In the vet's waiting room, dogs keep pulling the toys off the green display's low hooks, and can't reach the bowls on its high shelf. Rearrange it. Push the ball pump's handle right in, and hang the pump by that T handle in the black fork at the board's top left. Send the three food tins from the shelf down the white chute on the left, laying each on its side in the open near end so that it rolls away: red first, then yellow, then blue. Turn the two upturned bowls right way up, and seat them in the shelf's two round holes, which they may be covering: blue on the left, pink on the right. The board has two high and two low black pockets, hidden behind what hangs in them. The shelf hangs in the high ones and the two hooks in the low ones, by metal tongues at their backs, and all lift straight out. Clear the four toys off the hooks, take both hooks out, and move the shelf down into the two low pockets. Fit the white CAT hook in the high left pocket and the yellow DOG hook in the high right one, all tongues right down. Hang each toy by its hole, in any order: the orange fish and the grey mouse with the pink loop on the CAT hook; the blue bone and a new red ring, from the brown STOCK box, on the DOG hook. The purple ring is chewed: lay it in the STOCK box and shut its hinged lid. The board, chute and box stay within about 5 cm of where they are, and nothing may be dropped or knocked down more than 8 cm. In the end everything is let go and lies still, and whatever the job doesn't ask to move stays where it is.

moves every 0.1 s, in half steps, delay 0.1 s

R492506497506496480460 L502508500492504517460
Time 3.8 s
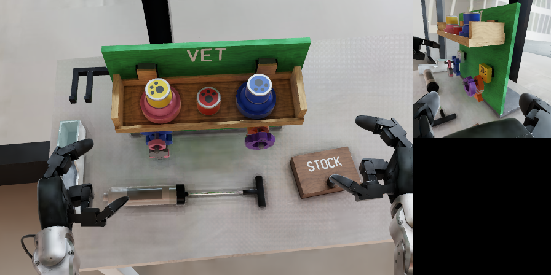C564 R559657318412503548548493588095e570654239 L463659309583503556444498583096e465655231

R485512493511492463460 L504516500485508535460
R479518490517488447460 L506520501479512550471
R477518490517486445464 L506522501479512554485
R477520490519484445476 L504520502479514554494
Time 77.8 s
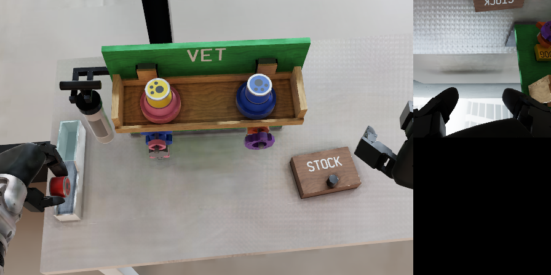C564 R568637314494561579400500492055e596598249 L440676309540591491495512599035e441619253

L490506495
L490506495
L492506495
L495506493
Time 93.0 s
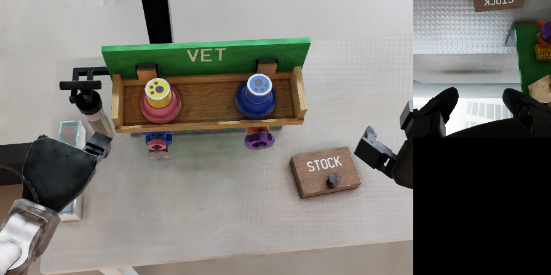C564 R568637314494561579400500492055e596598249 L461651307506589546562461568048e437606241

L556448507545534534505
L555448509545534534505
L555448511543536536505
L555450511543536536505
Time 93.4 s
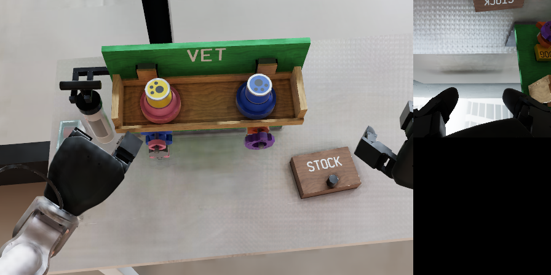C564 R568637314494561579400500492055e596598249 L469644308500577564579461547048e437606242

L551454513541534536505
L549458514539534534505
L544460520539536534505
L540464522539536536500
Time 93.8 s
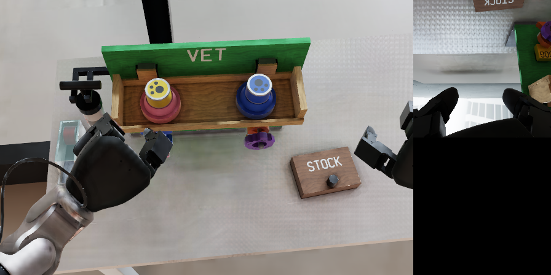C564 R568637314494561579400500492055e596598249 L477636311501560580594471520049e438606244

L532470523537536535500e504514522
L528472525535536533500e506514525
L520476528533534529500
L515476530534532527500
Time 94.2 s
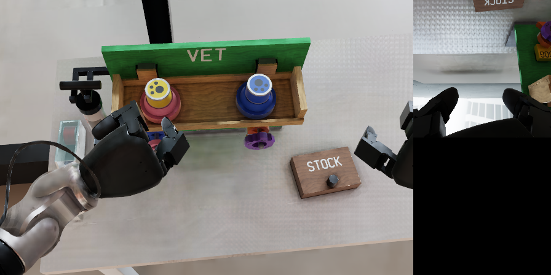C564 R568637314494561579400500492055e596598249 L483631315509542590599489495049e439608249

L508486519520520518500
L503492508509510509500
L504494500
L506494501
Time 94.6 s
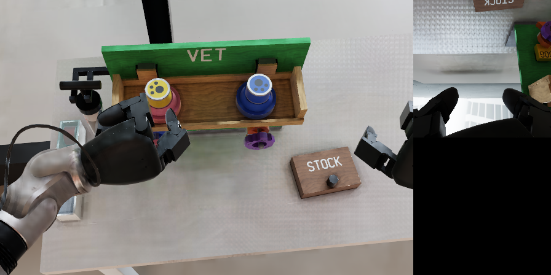C564 R568637314494561579400500492055e596598249 L483630318515534593599501483049e440609252

L506492501
L506492501
L506492501
L506492501
L506492501
L504494500
L504496500
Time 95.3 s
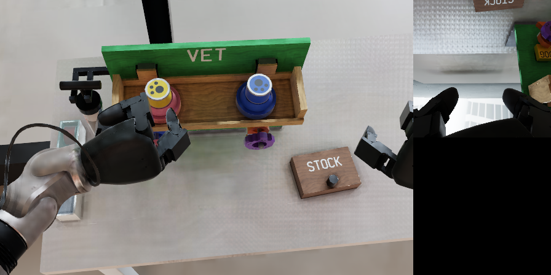C564 R568637314494561579400500492055e596598249 L484630318516533593599501483049e440609252

hold
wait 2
L505504516
L505508529
L501510528
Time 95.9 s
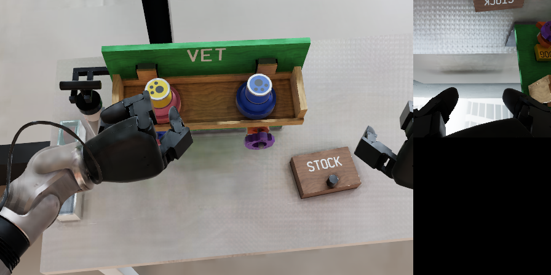C564 R568637314494561579400500492055e596598249 L485630320517533593598500482049e441610254

L496510526
L498510522500496502500
L500508520
L499506516
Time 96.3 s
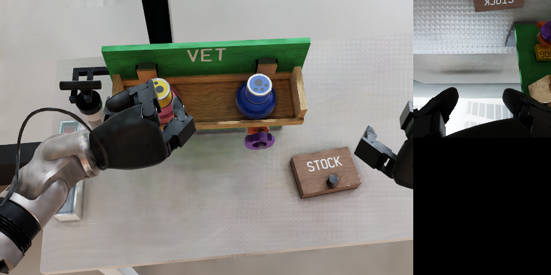C564 R568637314494561579400500492055e596598249 L486631324517533593598500482049e442611257

L499506516
L499506516
L501506516
L499506512
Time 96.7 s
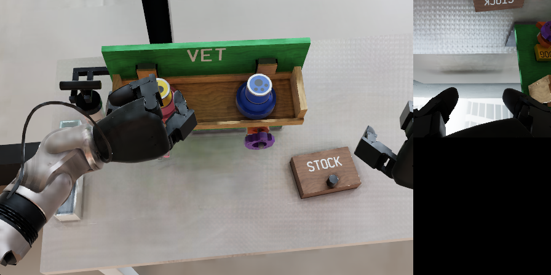C564 R568637314494561579400500492055e596598249 L486632327516533593599500483049e444612259

L497504508500500500463
L498502504500500500463
L500500502500500500474
L500500500500500500482
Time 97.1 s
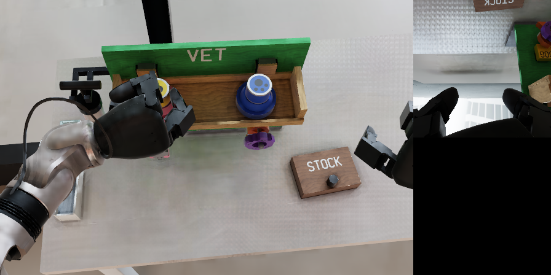C564 R568637314494561579400500492055e596598249 L486632328516532593599500483035e444612260

L500500500500500500482
L500500500500500500482
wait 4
L497480488496498500490
L494460475494496497490
L480474450479488484490
L472498435467480471490
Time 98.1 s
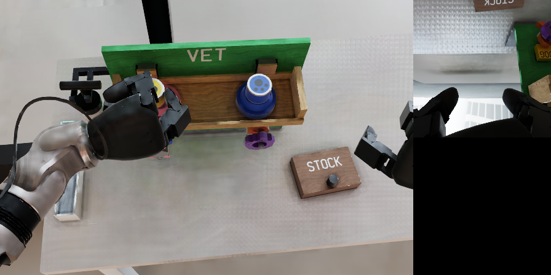C564 R568637314494561579400500492055e596598249 L484629325513535593599501486035e442610257

L462522430457476464490
L464528436457476464490
L464530451463476468490
L465532463466476473490
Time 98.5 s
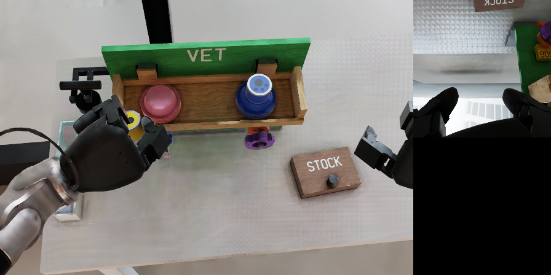C564 R568637314494561579400500492055e596598249 L476633314507554584598482503035e438607246

L461540470464472473490
L452546474461468470490
L450552477459466470490
L447556481457464470490
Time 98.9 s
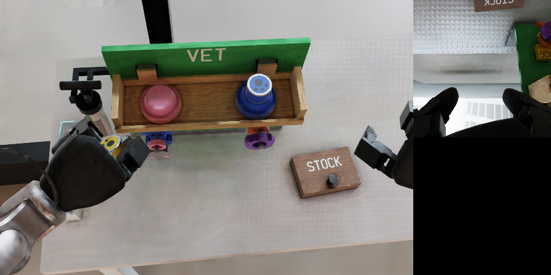C564 R568637314494561579400500492055e596598249 L468641308505572569591468527035e437605241

L447556485458462472490
L445556489458460474490
L446556493458460474490
L448558495458458474490
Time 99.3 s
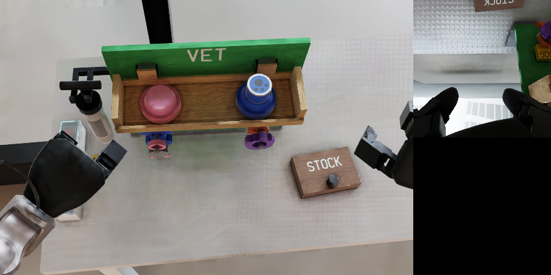C564 R568637314494561579400500492055e596598249 L460650306503586551577465554035e437606240

L452556496458458472490
L454554496460458472490
L456552498460458474490
L456552498462456474490
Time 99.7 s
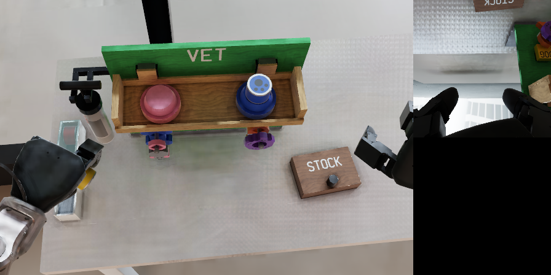C564 R568637314494561579400500492055e596598249 L454658306507594533559470575035e437608242

L458550498462456474490
L460548498462456474490
L462544501462456474490
L460544500462454474490
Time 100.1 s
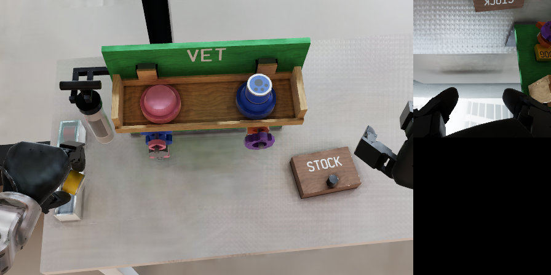C564 R568637314494561579400500492055e596598249 L447667307517598511531484594035e438613246

L460540500464454475490
L460538500466454477490
L462534501466454477490e509532515
L464532501468456479490e511532517
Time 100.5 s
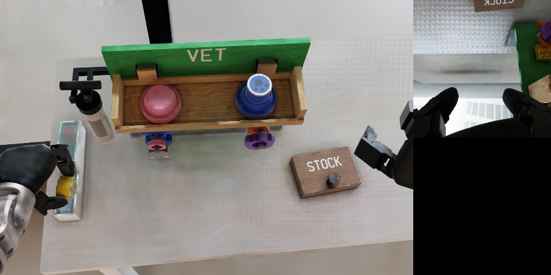C564 R568637314494561579400500492055e596598249 L443674308528596497509501600035e439617249

L472518499481468486490
L480502500492484495490
L488500497498494500490
L492500497
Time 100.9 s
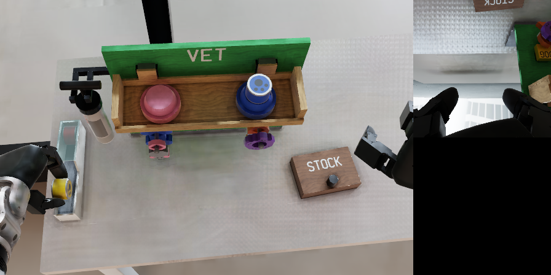C564 R568637314494561579400500492055e596598249 L440677308536593492494511599035e440620251

L492500497
L494500497
L496500498
L496500498
L496500498
L494500497
L494500497
L494500499
L496500498
L496500498
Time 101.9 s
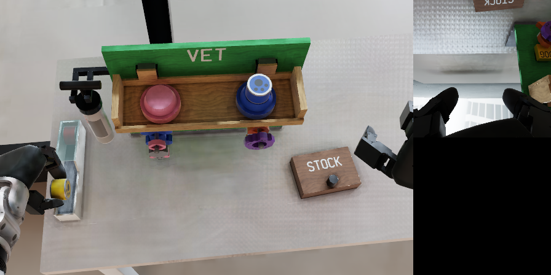C564 R568637314494561579400500492055e596598249 L439677308536593492493512599035e440620251

hold
L494500497
L494500497
L494500497
L496500498
L496500498
L496500498
L496500498
hold
L496500498
L496500498
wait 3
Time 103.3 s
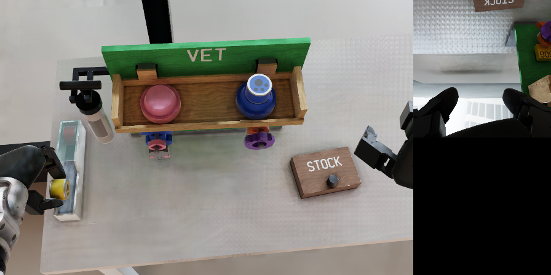C564 R568637314494561579400500492055e596598249 L439677308536593492493512599035e440620251

hold
L498506500
L500512502500500498490
L498514504
L502516502
L502518500
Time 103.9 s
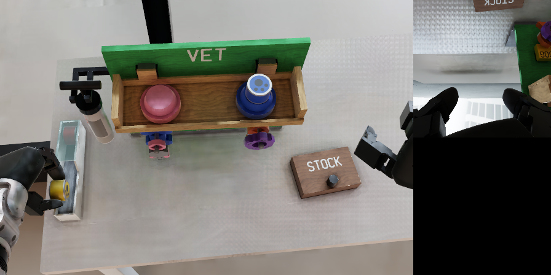C564 R568637314494561579400500492055e596598249 L438679308537593492492511599035e441622252

L502514500
L502514500
L504516500
L504518500
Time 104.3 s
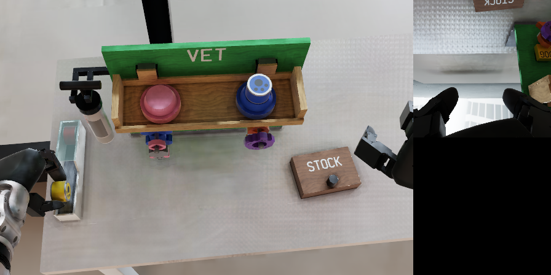C564 R568637314494561579400500492055e596598249 L438680308537593493492511599035e442623252

L500500500500500500490
L500500500
L504502498
hold
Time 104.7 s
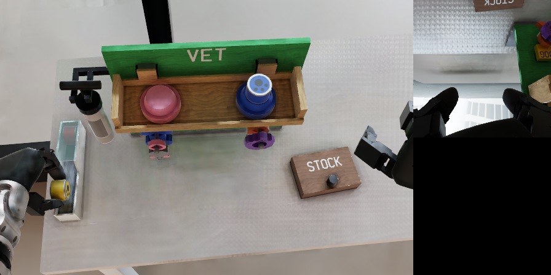C564 R568637314494561579400500492055e596598249 L438680309537593494491510599035e442623252

L504502500
L504502500
L504502500
L512494499
L520488496496506500490
L520490498496506500490
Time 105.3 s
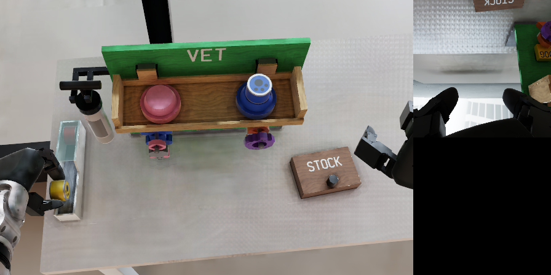C564 R568637314494561579400500492055e596598249 L438680308537593493491510599035e442623252

L512494501
L504498500
hold
hold
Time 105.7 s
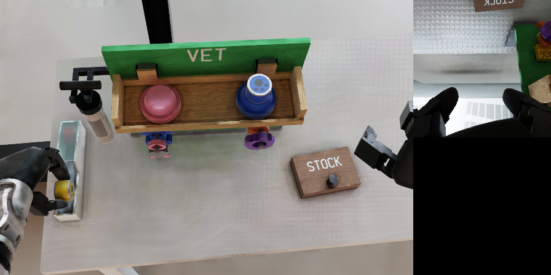C564 R568637314494561579400500492055e596598249 L440679308537592492493512599035e441622252

hold
L500504502
L498512502
L496512502
L500514500
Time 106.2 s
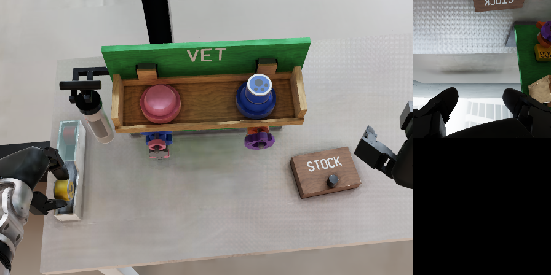C564 R568637314494561579400500492055e596598249 L440679308537592492493512599035e441622252

L502518498
L504520498
L502514498498500500523
L502510498498500500523
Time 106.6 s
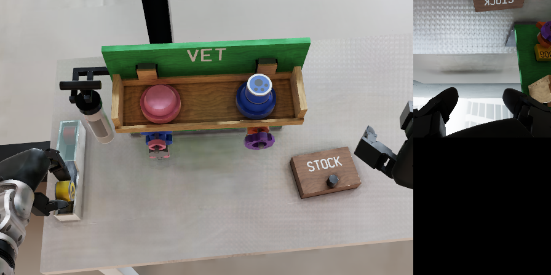C564 R568637314494561579400500492055e596598249 L440681309537592492492512599035e442624253

L504506498498502500517
L504506498498502500511
L504506496498502500508
L504506498498502500507
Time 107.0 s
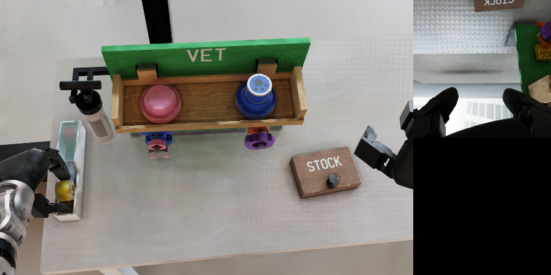C564 R568637314494561579400500492055e596598249 L440682309538592492492512599045e442624253

L504506498500502500506
L502504496498502500506
L504504496498502500505
L504504496498502500505
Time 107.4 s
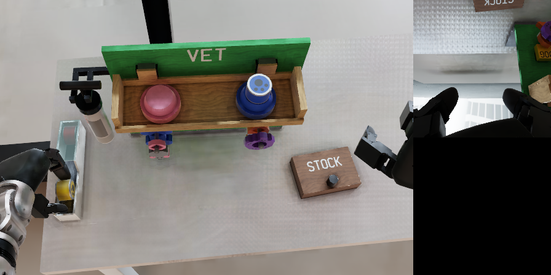C564 R568637314494561579400500492055e596598249 L440682309538592492492512599047e442624253

L502504498498502500505
L500504498498500500505
L500504496498500502505
L502504498500502500505
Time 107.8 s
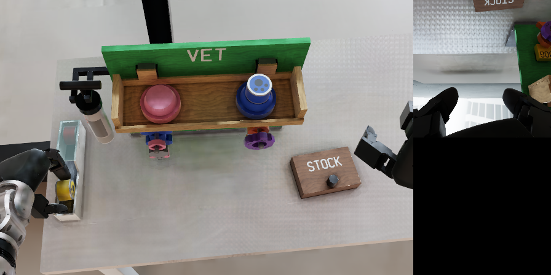C564 R568637314494561579400500492055e596598249 L440682309538592492493512599047e442624253

L502504498500502500505
L500504498500500500505
L504506496498500500505
L504506496498500500505
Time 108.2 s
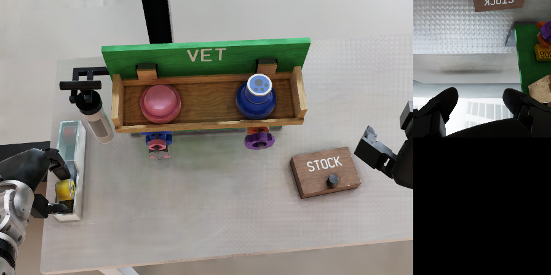C564 R568637314494561579400500492055e596598249 L440682309538592492493511599047e442624253

L502506496498500500505
L500506496498502500505
L500506496498502500505
L500506496498502502505
